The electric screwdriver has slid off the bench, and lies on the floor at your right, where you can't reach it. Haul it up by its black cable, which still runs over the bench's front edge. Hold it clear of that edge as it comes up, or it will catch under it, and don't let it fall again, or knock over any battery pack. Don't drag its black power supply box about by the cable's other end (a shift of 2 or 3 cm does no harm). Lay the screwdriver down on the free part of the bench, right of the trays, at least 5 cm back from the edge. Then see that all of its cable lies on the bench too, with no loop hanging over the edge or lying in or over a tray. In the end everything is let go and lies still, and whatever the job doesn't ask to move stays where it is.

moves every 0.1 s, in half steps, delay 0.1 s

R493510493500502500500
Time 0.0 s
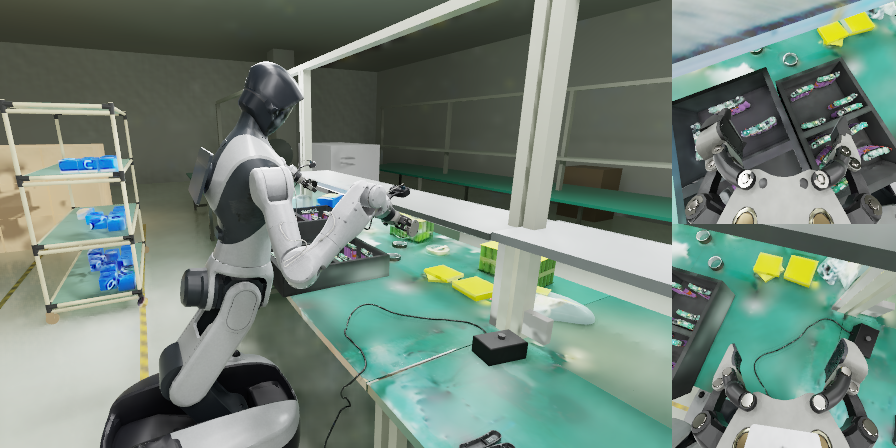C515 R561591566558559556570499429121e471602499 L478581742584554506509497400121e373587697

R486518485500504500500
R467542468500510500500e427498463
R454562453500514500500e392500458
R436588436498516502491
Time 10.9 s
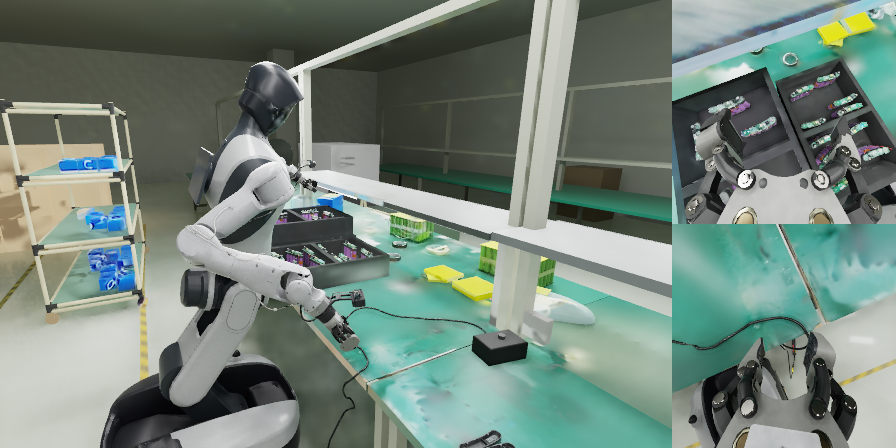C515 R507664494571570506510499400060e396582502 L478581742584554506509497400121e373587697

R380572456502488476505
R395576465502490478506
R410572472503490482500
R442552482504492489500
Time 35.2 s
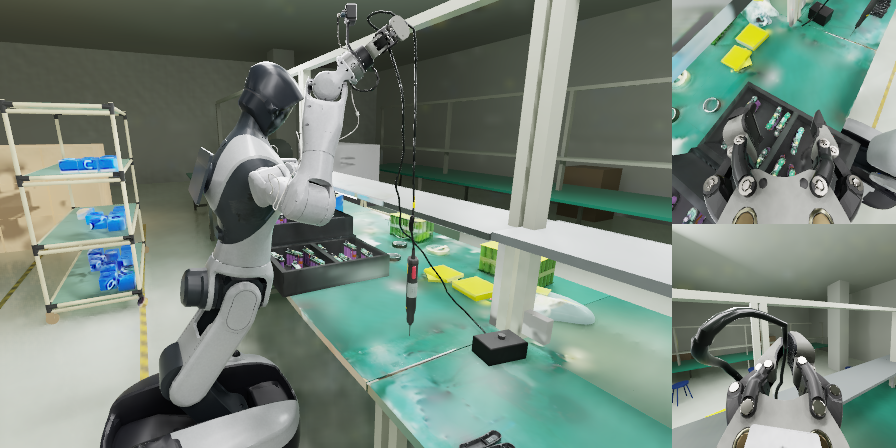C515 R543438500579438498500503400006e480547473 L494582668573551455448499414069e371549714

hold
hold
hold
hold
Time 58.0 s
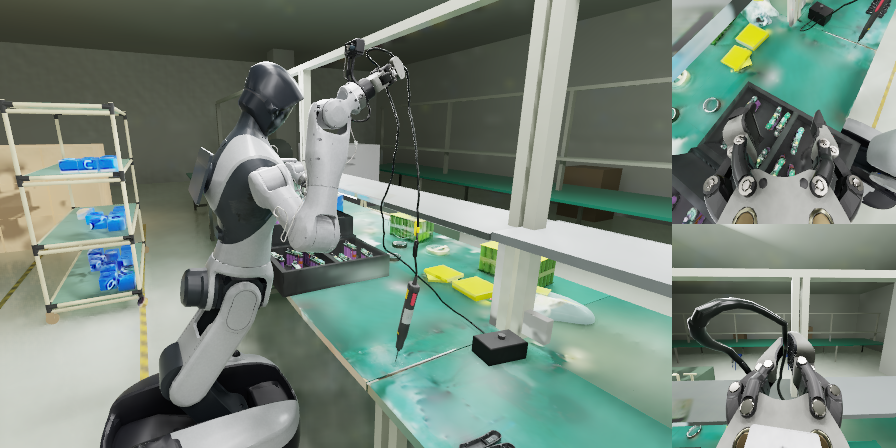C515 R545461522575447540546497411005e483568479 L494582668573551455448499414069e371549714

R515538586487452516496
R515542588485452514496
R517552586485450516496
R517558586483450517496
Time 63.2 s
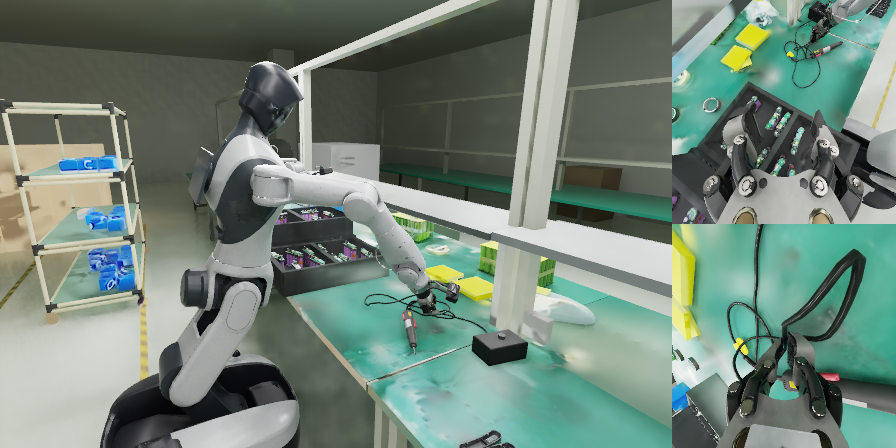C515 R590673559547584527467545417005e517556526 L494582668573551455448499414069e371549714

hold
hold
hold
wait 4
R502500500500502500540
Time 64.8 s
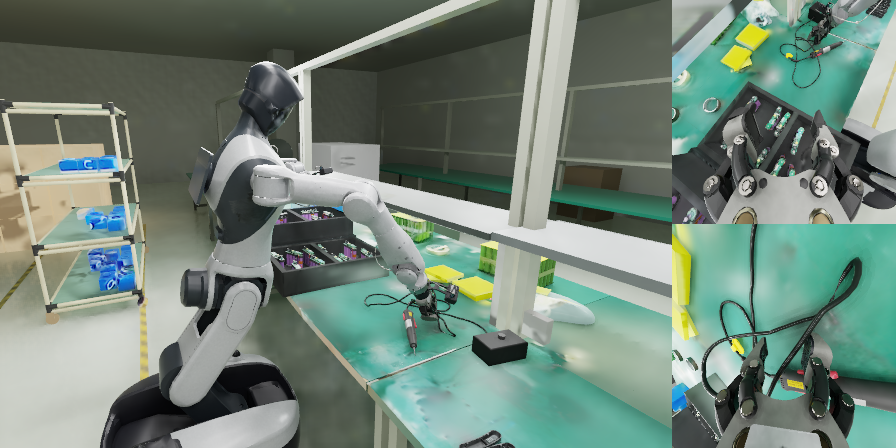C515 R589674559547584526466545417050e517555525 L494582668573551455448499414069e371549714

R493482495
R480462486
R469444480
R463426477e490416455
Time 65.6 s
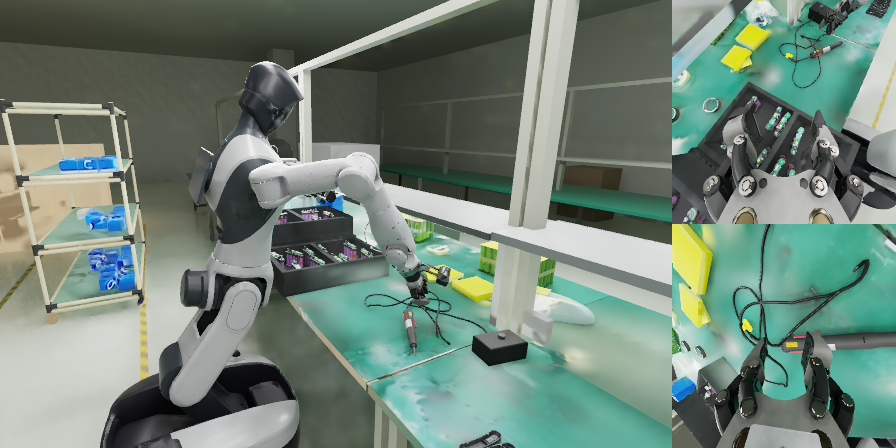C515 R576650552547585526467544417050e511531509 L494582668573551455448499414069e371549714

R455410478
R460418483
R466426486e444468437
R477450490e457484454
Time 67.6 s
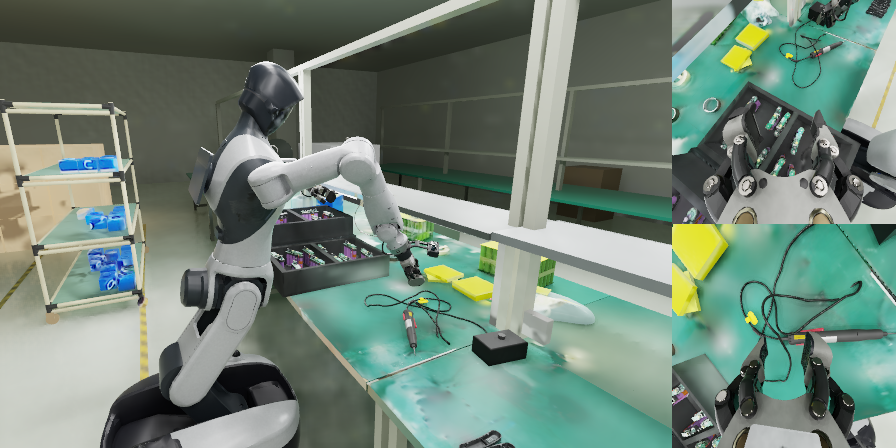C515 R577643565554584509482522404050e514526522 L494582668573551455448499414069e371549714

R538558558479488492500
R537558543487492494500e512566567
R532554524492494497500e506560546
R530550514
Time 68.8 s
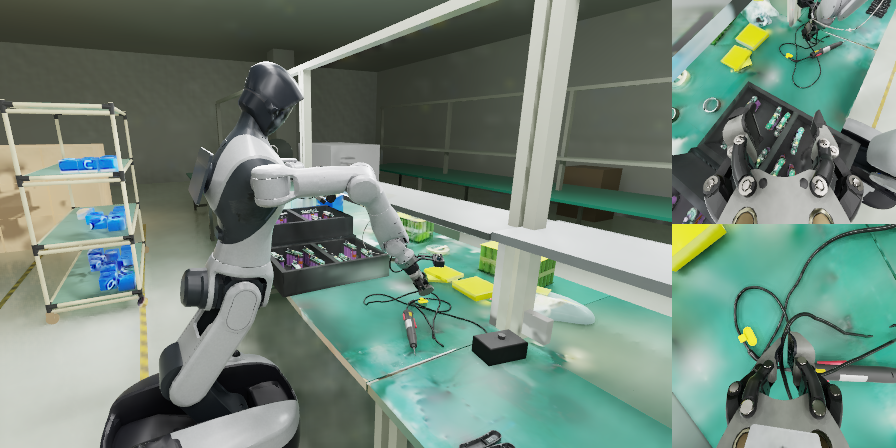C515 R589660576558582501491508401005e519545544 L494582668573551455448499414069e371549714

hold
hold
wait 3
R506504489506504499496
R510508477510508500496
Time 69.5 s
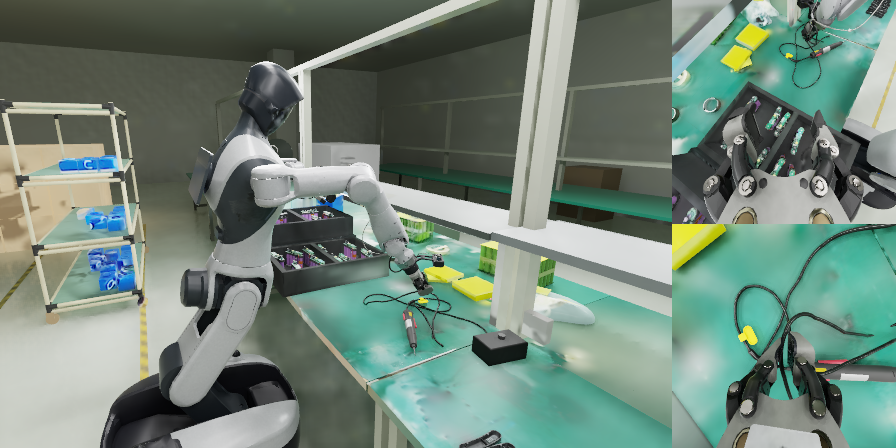C515 R589660577558582502491509401005e519545543 L494582668573551455448499414069e371549714

R511522451514520500496
R511530437518528501496
R510538431518530501496
R510538433518530501496
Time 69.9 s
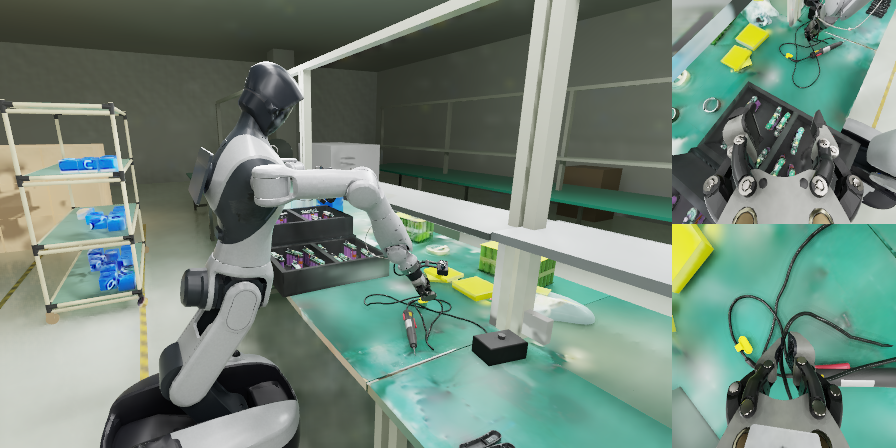C515 R592665567558581504474523406005e519549537 L494582668573551455448499414069e371549714

R507540438518528501496e497528481
R509540441518528501496e496528489
R508538446514522500496
R505536450512520500496
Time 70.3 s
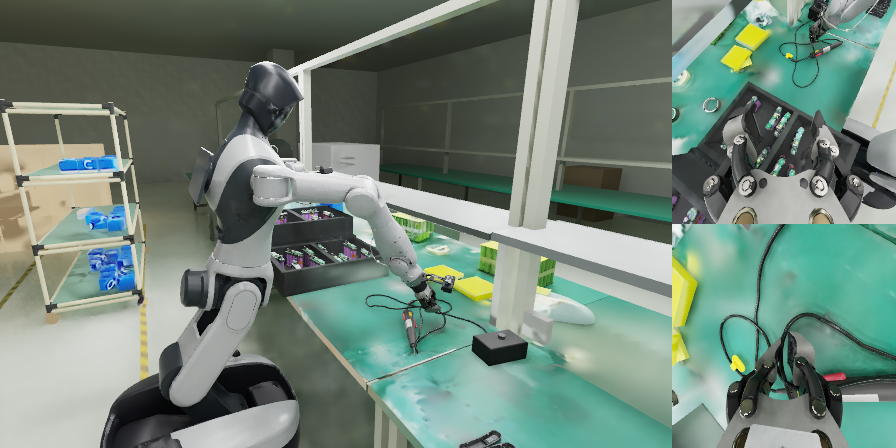C515 R593672558559581504457535417005e518554535 L494582668573551455448499414069e371549714

R501528462508516501496
R501518474500506502496
R500510488
R500506490
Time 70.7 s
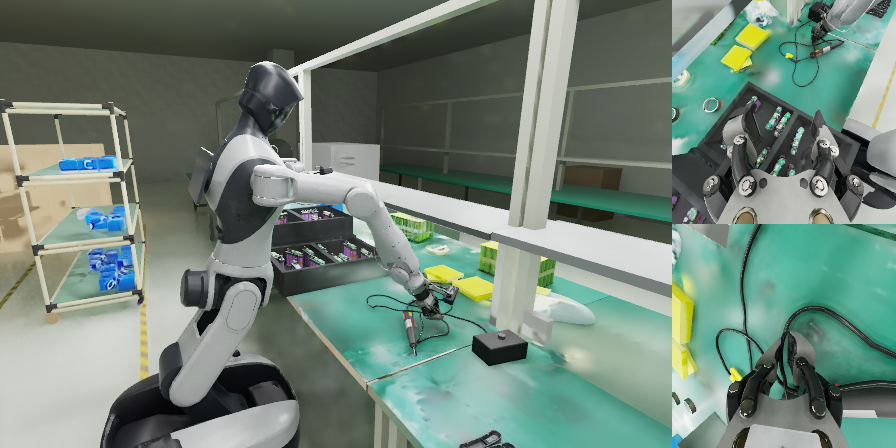C515 R594676554558581504450539423005e518556538 L494582668573551455448499414069e371549714

R497504493
R497504493
R497504493
R497504493
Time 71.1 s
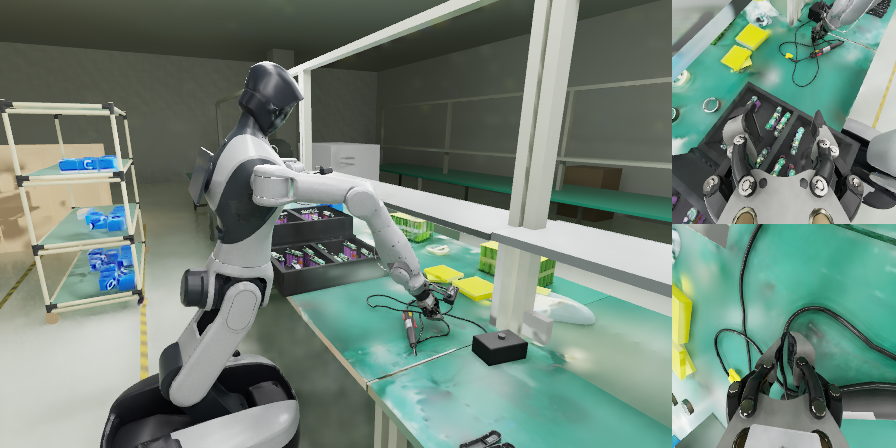C515 R594676553558581503451539422005e518556540 L494582668573551455448499414069e371549714

R499504494
R499504496
hold
hold
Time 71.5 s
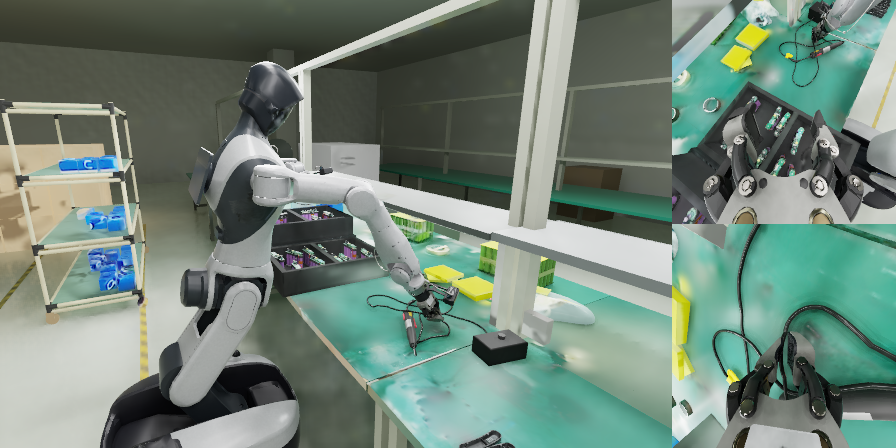C515 R594676553558581503450538422005e518556540 L494582668573551455448499414069e371549714

hold
R500500500500500500540
R500500500500500500540
R500498502500500500535
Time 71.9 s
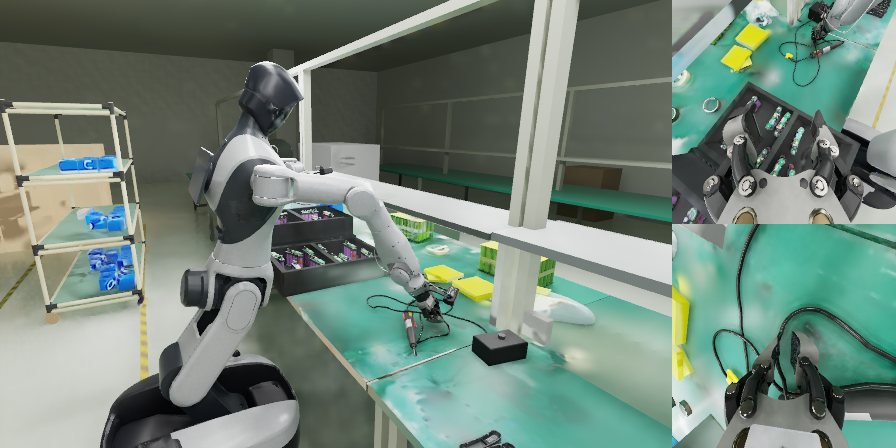C515 R594677552558581502450538422035e518556540 L494582668573551455448499414069e371549714

R502498502500500498516
R502498502500500498505
hold
hold
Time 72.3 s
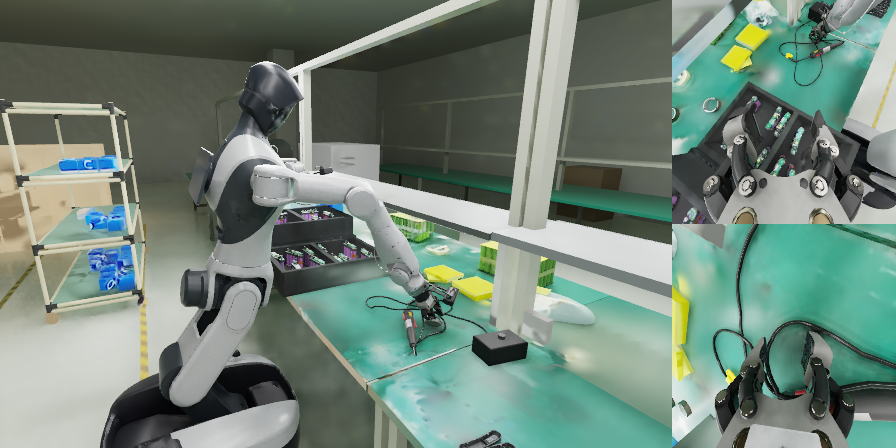C515 R594677552558581503450538422050e518555540 L494582668573551455448499414069e371549714

hold
R496490501
R490482500
R476460498
R465444494
R457428492
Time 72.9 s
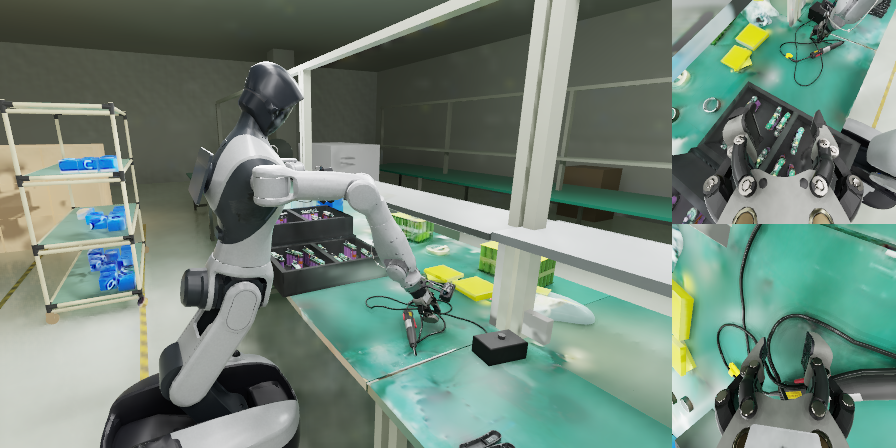C515 R590671553558581502451538422050e518549538 L494582668573551455448499414069e371549714

R451418491
R451412489
R451412487
R452412485
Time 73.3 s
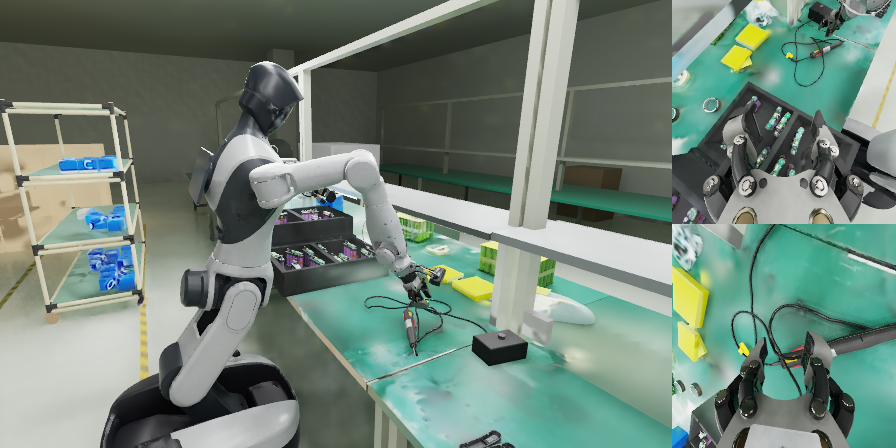C515 R578653550558581502451538422050e516528532 L494582668573551455448499414069e371549714

R452412485
R458420486
R464430487e462440453
R475452491e473462461
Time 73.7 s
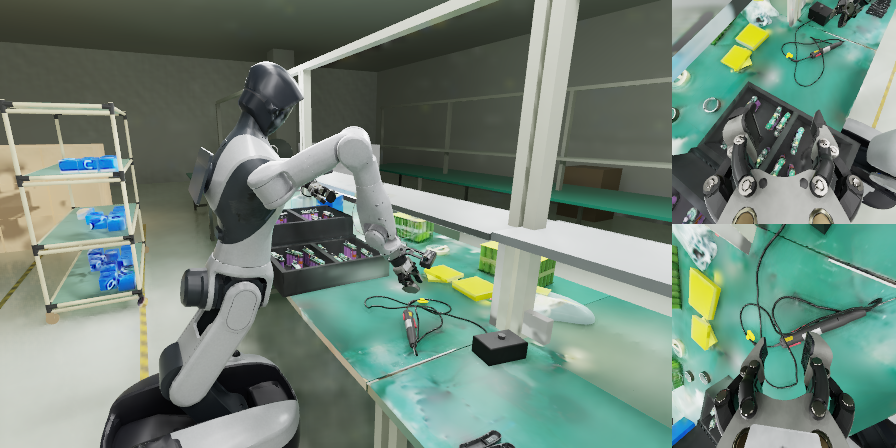C515 R570639547558581502451538422050e511515526 L494582668573551455448499414069e371549714

R485468495
R492486497
R498496500
R500500500
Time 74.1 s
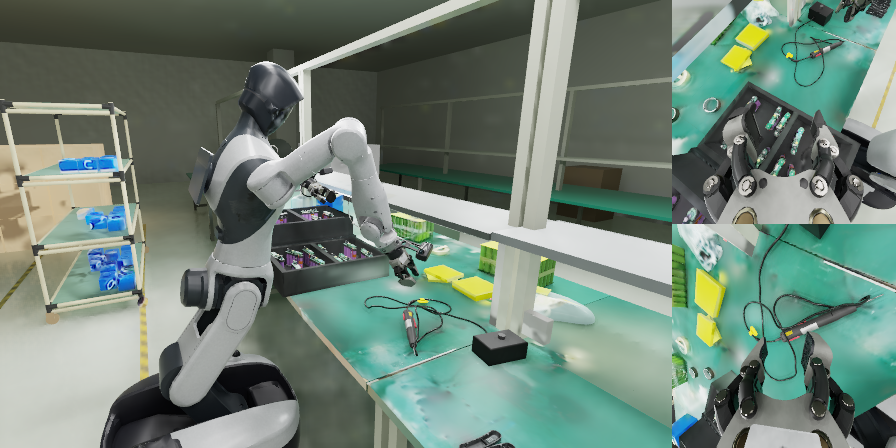C515 R567634546559581503450538422050e507510522 L494582668573551455448499414069e371549714

hold
hold
hold
hold
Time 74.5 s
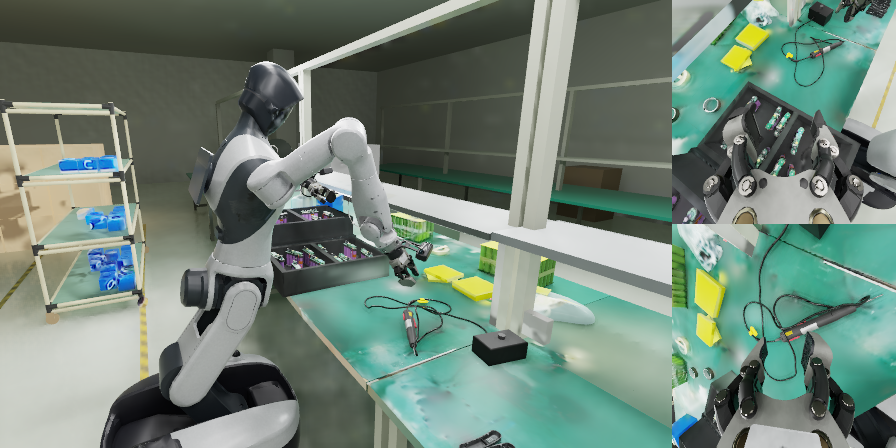C515 R567634546559581503450538422050e507510521 L494582668573551455448499414069e371549714

hold
hold
hold
hold
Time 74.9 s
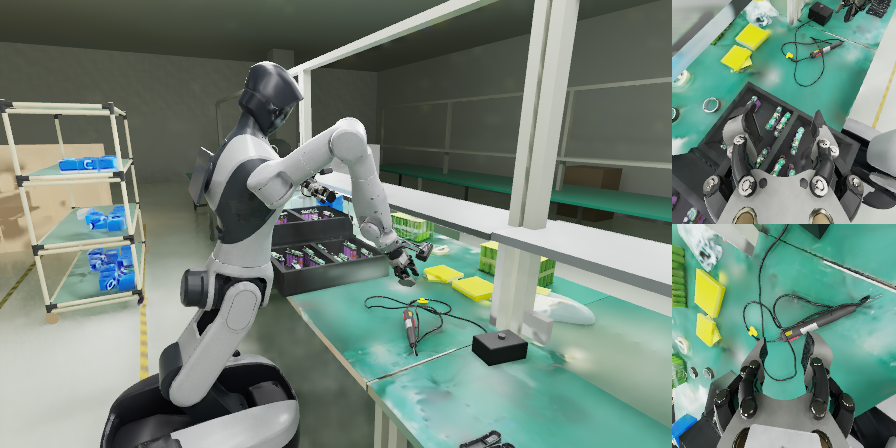C515 R567634546558581503451538422050e507510521 L494582668573551455448499414069e371549714

hold
hold
hold
hold
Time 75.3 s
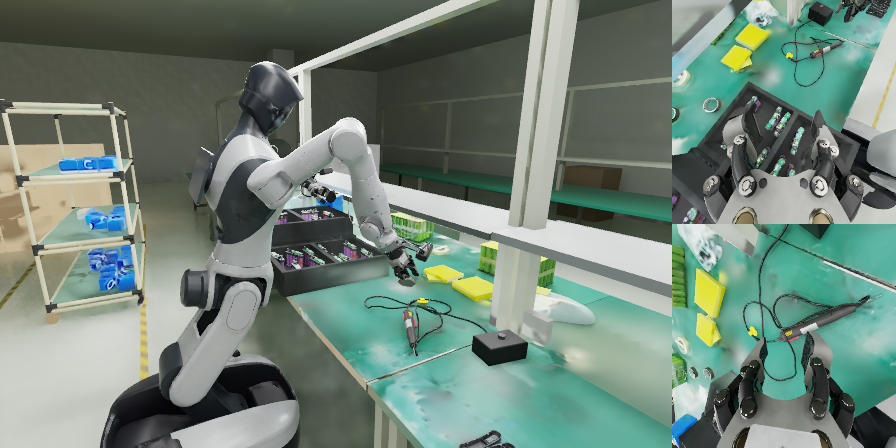C515 R567634546558581503451538422050e507510521 L494582668573551455448499414069e371549714

done
